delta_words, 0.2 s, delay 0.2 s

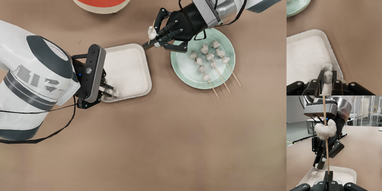R 51 761 274, -86 21 -47, -48 0 88, 2. L -55 820 166, 55 83 -11, -18 -1 -98, 17. Camera 858, 5 98 19, 100 -5 0

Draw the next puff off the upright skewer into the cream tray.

R close 2 L right 2 down 3 away 4 tipaway 1 open 14
